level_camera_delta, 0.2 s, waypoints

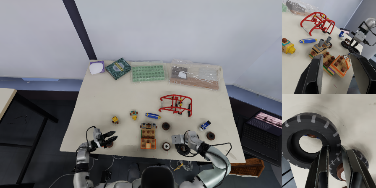R 266 963 174, 0 100 1, 0 -1 100, 16. L -152 846 195, 89 7 44, 42 -49 -76, 36. Camera 1021, 0 88 48, 100 0 0

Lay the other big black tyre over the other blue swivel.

R490502500501501499484 L500500500500500500501
